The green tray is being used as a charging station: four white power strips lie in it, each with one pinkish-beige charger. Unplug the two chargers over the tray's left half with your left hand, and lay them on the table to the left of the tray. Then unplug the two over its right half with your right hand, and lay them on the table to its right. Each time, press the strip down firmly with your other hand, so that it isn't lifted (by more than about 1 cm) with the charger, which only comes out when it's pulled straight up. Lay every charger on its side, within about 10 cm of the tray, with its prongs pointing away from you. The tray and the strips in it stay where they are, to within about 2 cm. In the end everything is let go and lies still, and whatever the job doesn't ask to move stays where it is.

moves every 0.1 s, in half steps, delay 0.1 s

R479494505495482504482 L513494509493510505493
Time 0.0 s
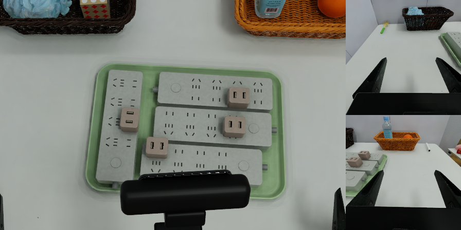C569 R582681287501504600600498499094 L417684284497513599600501502095

R461488509490464506482 L525490518487520511493
R424478516482440508471 L539492530477532517489
R396474521475426509479 L553498537470542522492
R383486528468432505471 L559500543467546523489
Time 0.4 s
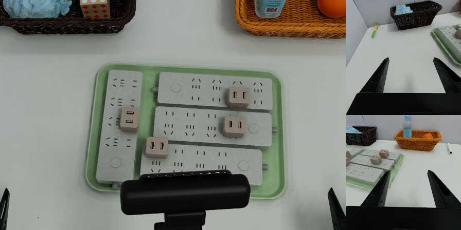C569 R569676290466512593594507533058 L426682288518524595597513478082

R420500518476458498480 L530504529477524513492
R480512512487492495490 L510508512487508502495
R499504502 L499506502
hold
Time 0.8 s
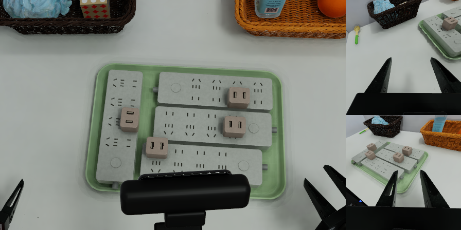C569 R559676292449521583586510550039 L430682292527534590593515466074

hold
hold
hold
R484494521492500498492 L513498509494510506500
R467486541485500499492 L526494519490522510500
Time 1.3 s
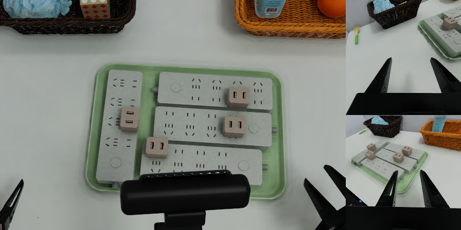C569 R559675293450522584587511549035 L430682292528535589592517465074

R422492549477488497488 L548492533481538515494
R390504548472482494492 L556492544476544519494
R362520533472478489488 L567496549474552518494
R356528523476484485492 L568502550475552514500
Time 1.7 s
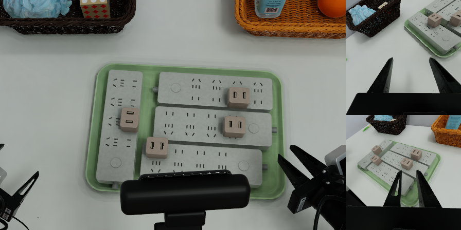C569 R540674302444535575583519553020 L442679299548549573573522436068

R351532511481488481489 L568508555474552511495
R352532509485496481493 L571510554476554510500
R352538509488502480488 L572514557477552506495
R357542510491508479492 L575516556478552502500
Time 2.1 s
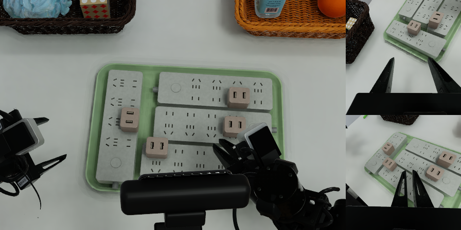C569 R513678305447548570584516552000 L456679308567560543542517411062

R362544517495514479500 L574522557479550498500
R367546524500518479500 L574526557480548496500
R383544524502518483500 L563532552481540492500
R398542518503514486500 L553532544484534492500
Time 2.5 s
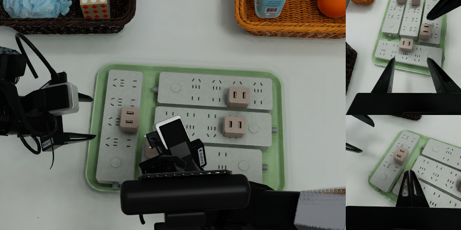C569 R488686310463554576591506540000 L470681318579560511509507401061

R424532511504510488500 L538530531488524493500
R442524510504508493500 L530524525491516495500
R469516504502504496500 L517514511494508499500
R487506500 L509506505
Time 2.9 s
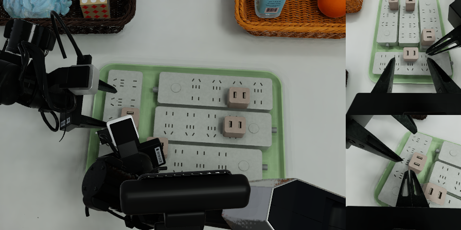C569 R477690312471554579594501534000 L475686323581558497497500400061

R497502496
R497498496
R500498496
R500500496
R499500497
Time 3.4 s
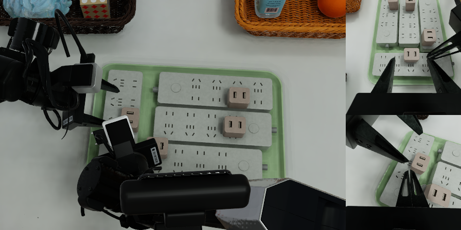C569 R477690312471554579594500534000 L476686323581558497496500400061

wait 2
R504528493 L516520495
R506554489 L532542492501502498500
R508566489 L534556487
R508564493 L529560488
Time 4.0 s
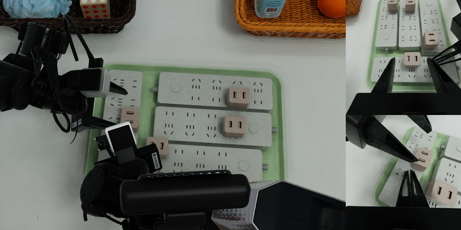C569 R477697310470554579594501535000 L481691322582556497495502400061

R510554494498500492500 L520548492
R511552492496498486500 L513538493
R523574487490496476500 L505524498
R532600483485494469500 L502516496
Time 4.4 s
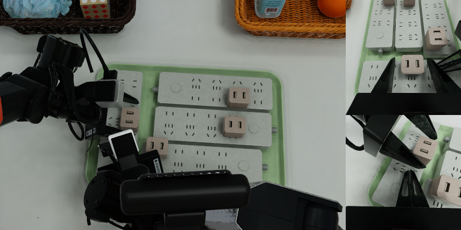C569 R478700310471553580594501533000 L484698321582557496495501400061

R530596482485494469500 L501508498499502502460
R530594482485494469500 L498504499499502502460
R530594482485494469500 L500504500498500499460
R530594482485494469500 L498504499498500499461
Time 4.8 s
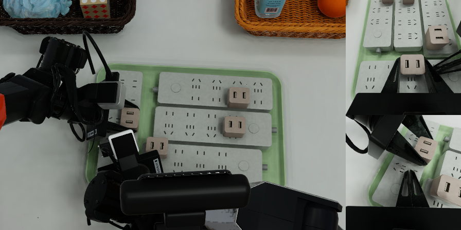C569 R478700310471552580594501533000 L484699321582557496494501400040

R530594482485494469500 L500502500500500500461
R530594482485494469500 L500502500499500502461
R530594482485494469500 L502492501501500498490
R530594482485494469500 L504484502502500496490
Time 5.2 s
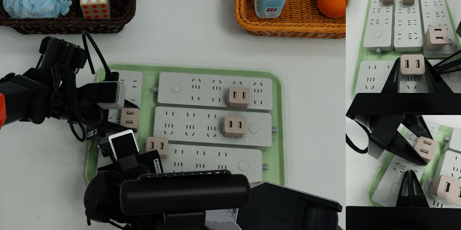C569 R478700310471552580594501533000 L484699321582557496494501400040

R530594482485494469500 L503472504505502496490
R530594482485494469500 L504464505506502494490
R530594482485494469500 L504452502505500496490
R530594482485494469500 L501442498503500499490
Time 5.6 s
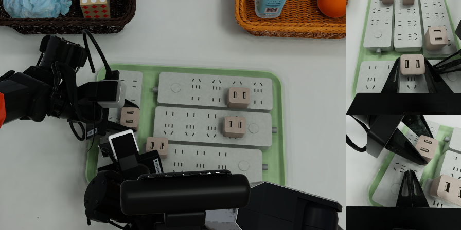C569 R478700310471552580594501533000 L484696321582557495494500400040

R530594482485494469500 L500460500
R530594482485494469500 L502482501
R530594482485494469500 L500494500
R530594482485494469500
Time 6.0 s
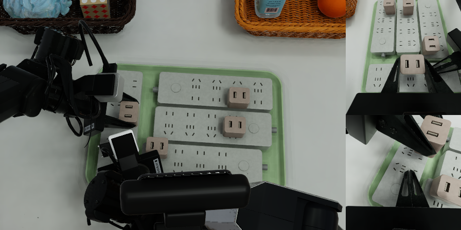C569 R478700310471552580594501533000 L484691321582556496494501400040

R530594482485494469500
R530594482485494469500
R530594482485494469500
R530594482485494469500
R516536491491496484500 L474492506500492500490
R501478498496498498500 L447484510500482500490
R501458498 L417486515519482510490
R499440502 L404494514536486522490
R504444502497492501500 L422500510551506536490
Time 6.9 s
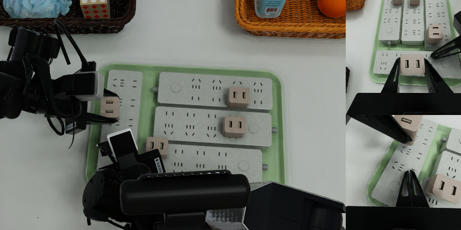C569 R478696310472555579594498534000 L471690324577562511503514401040

R513458498491482495500 L444504507563524552490
R537470495487472491500 L462506503561536555490
R556472498484466487500 L468504501558542556490
R569478498485464490500 L468512501550544559490
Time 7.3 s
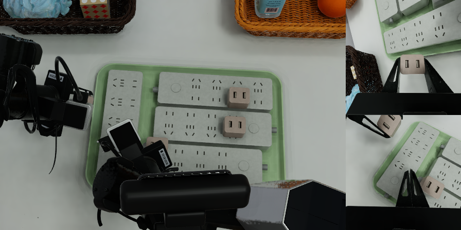C569 R481690308463563568586496550000 L461692326556579527473548416040

R572486497488462493500 L470514500548548559490
R574500494490464497500 L472518501544550562490
R572506493491466500500 L473520499540552565490
R564514495494470499500 L475526500535552566490
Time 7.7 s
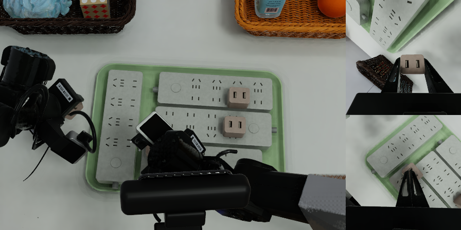C569 R496690305448571547565498576000 L453696328525587543420544459040

R553516499496476503500 L478532499531552569490
R537518499498482504500 L482536500524546561490
R529516502501486503500 L486540497517538552490
R515508501501492503500 L488544496510520532490
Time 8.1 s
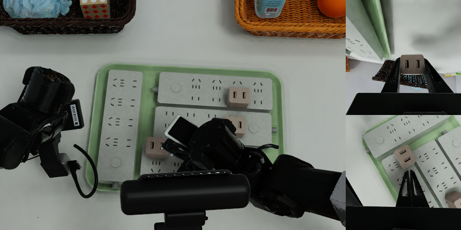C569 R503693305441571538554500584000 L449700328505583556401511492040

R508502502 L494546494502506513490
L495534497
L496522498
L498510499499500502521
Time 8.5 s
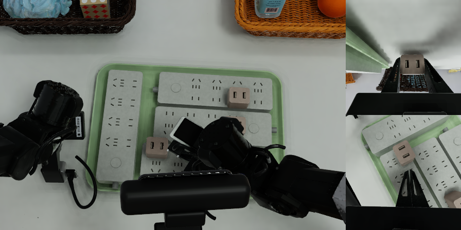C569 R504694305440571537552500585000 L448708328500582558400501498040

L498506499499500502521
L498504499500500500518
hold
hold
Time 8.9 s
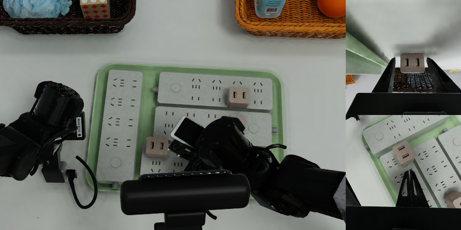C569 R504693305440571537552500585000 L448708328500581558400501498059

hold
hold
L500472500
L500444500
L515420501500490479500
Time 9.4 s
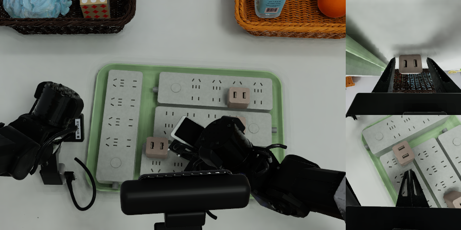C569 R504693305440571537552500585000 L447705327499583556400499499059

L530416495497478460500
L544428485488468442500
L556440480480460431500
L558456476471458430500
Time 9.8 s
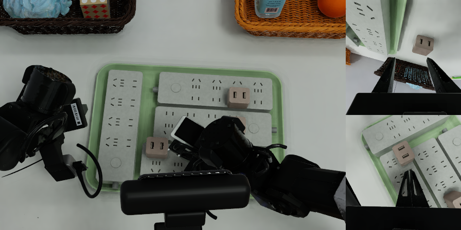C569 R504693305440571537552500585000 L456692324520585549411536474059

L560468477466460432500
L558478476460460435500
L556484476455460440500
L556490476449462443496
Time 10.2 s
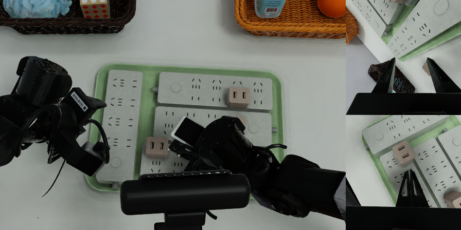C569 R504693305440571537552500585000 L468687318548581534449557436059

L559494475445466446500
L562502474438470451500
L563506470434474453500
L560514473437482464500
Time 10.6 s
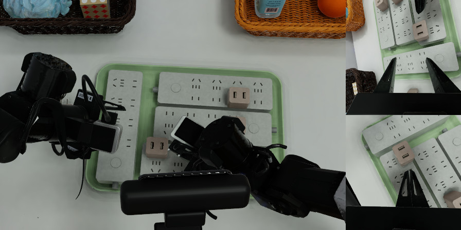C569 R504693305440571537552500585000 L481684313572568515488533407056

L555520473444490473500
L544522481458494482500
L536524483468498488500
L519516490482500495500
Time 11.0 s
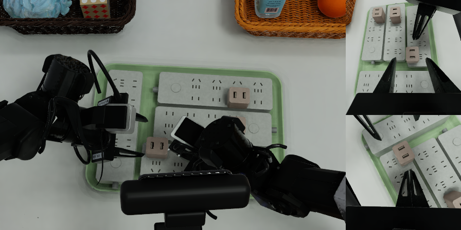C569 R504693305440571537552500585000 L491687308582557499496503400056

L507512495494502499500
L501504498
hold
hold
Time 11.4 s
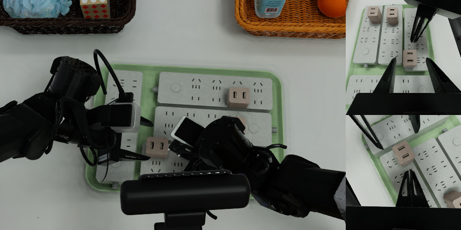C569 R504693305440571537552500585000 L491689308582557497496500400056

hold
R498520499 L509516500
R496540500 L516534500
R499550497 L521548495
R502552496497500494500 L521550495498502504500
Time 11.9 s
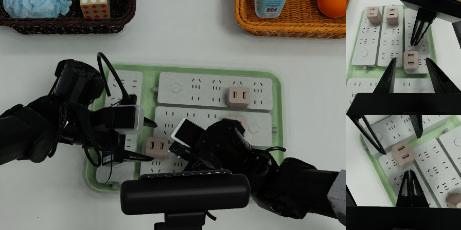C569 R504696305438569538552500585000 L494692308583556497496502400056

R508546493495500493500 L517540498
R513544489492500489500 L514530499
R527562478486500479500 L507520499
R541582470480500469500 L504512497
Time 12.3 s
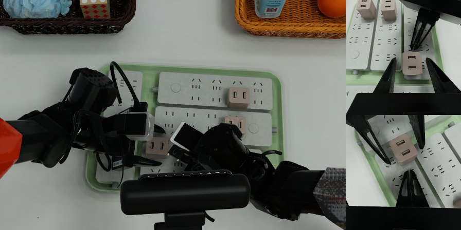C569 R503700305438569538552500585000 L497698307582557496495501400056

R539580469481500472500 L503506499500500500460
R538578471481500472500 L502502501500500500460
R538578471481500472500 L500502500499500502460
R540578472481500472500 L500502500499500502468
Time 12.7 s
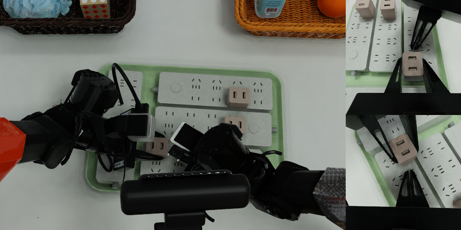C569 R503700305438569538552500585000 L497699308582557496495501400033

R540578472481500472500 L501502498497500501468
R538578471481500472500 L500502500500500500468
R538578471481500472500 L502492501501500498490
R538578471481500472500 L505480503505500496490
R540578472481500472500 L506468506506502494490
R540578472481500472500 L508458506506502492490
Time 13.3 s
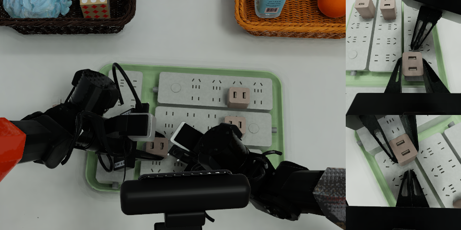C569 R503700305438569538552500585000 L497699308582557496495500400033

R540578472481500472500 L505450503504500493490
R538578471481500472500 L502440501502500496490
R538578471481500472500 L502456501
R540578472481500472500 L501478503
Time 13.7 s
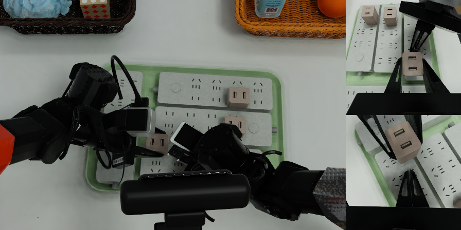C569 R503700305438569538552500585000 L497692308582557496495500400033

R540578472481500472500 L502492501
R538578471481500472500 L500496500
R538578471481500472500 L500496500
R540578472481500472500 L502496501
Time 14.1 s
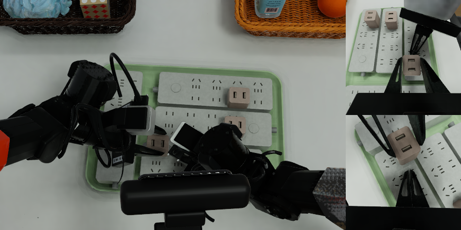C569 R503700305438569538552500585000 L497691308583556496495501400033

R540578472481500472500
R538578471481500472500
R538578471481500472500 L500498500500500500514
R538578471481500472500 L500498500500500500507
R540578472481500472500
R540578472481500472500
R538578471481500472500
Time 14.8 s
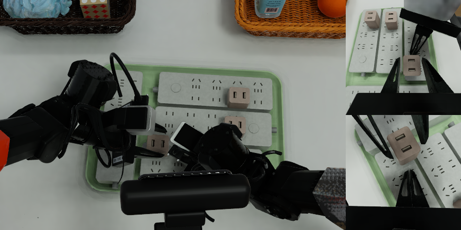C569 R503700305438569538552500585000 L498690308583556496495501400040

R538578471481500472500
R540578472481500472500 L500512500
R540578472481500472500 L500522500
R538578471481500472500 L498530499
R538578471481500472500 L496534498
R538578471481500472500 L498524499
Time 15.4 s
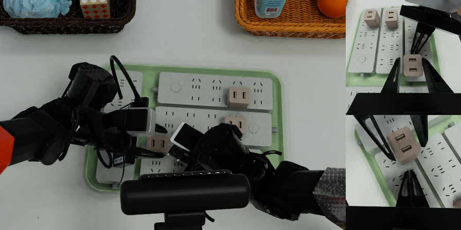C569 R503700305438569538552500585000 L498694308583555497495502400040

R540578472481500472500 L498514499
R540578472481500472500 L498506499
R538578471481500472500 L498504499
R538578471481500472500
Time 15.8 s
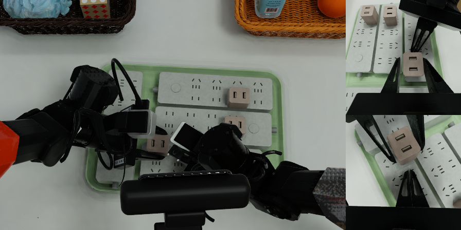C569 R503700305438569538552500585000 L498695308583556497495502400040

R540578472481500472500
R540578472481500472500
R538578471481500472500
R538578471481500472500
R538578471481500472500
R540578472481500472500
R540578472481500472500 L500500500500500500460
R540578472481500472500 L500500500500500500460
R538578471481500472500 L500500500500500500468
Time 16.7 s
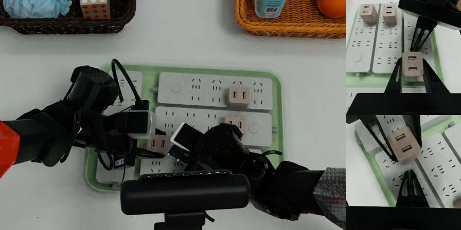C569 R503700305438569538552500585000 L498695308583556496495501400033

R538578471481500472500 L500500500500500500468
R538578471481500472500 L500500500500500500468
R540578472481500472500 L500492500
R540578472481500472500 L500486500
R538578471481500472500 L500474500
R538578471481500472500 L501460503
R540578472481500472500 L503466504
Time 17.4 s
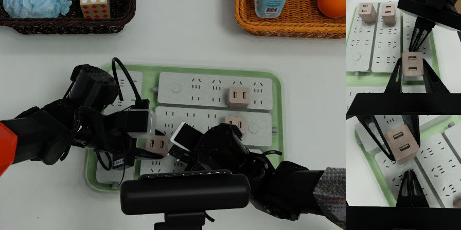C569 R503700305438569538552500585000 L497693307582557495495499400033

R540578472481500472500 L503480504
R538578471481500472500 L500494500
R538578471481500472500
R538578471481500472500 L499496502
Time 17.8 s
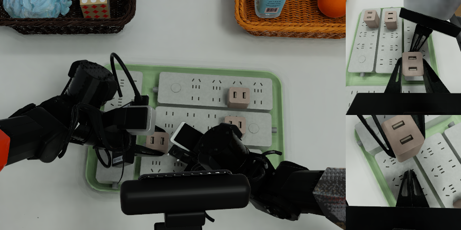C569 R503700305438569538552500585000 L498690308583556496495501400033

R540578472481500472500 L501496503
R540578472481500472500
R538578471481500472500
R538578471481500472500
R540578472481500472500
R519528485491500484500 L477494501520502509490
R499480497497500496500 L452488501540504519490
R501460498 L433482498559514534490
R497440501 L421484499571522545490
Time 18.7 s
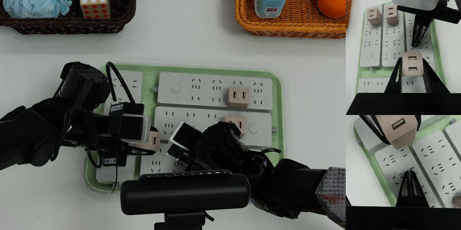C569 R505699305441573536552500585000 L489690308573568509487526404033

R503442506502516501514 L425488496568532550490
R516456508499530497512 L432492495565538553490
R532466508497546494520 L436500497559542559490
R545466513498560495512 L437506496556546561490
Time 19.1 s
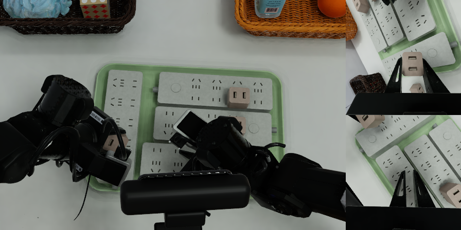C569 R509690307452574547570500571018 L474690310547583531447555435033

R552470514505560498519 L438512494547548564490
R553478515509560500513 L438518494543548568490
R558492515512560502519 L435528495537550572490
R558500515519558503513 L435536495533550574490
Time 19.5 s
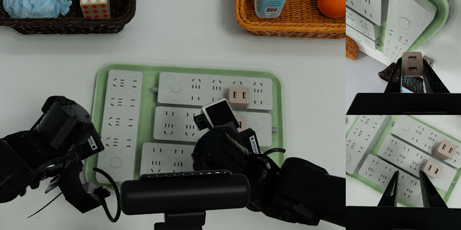C569 R520685311479570568595498531042 L461693310518586548407531479033

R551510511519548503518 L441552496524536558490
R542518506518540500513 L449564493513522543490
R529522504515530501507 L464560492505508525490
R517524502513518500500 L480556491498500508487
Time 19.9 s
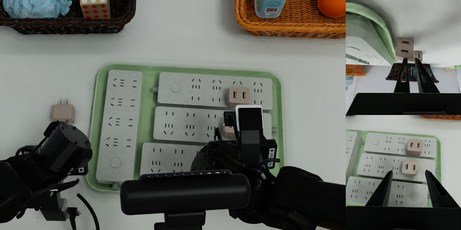C569 R530687314500560580600500500060 L451701310502580560400503499000

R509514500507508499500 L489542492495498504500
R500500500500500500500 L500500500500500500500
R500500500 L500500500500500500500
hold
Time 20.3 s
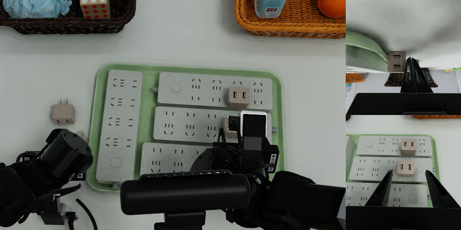C569 R531688314503558582600500497060 L451705310501581559400502499000

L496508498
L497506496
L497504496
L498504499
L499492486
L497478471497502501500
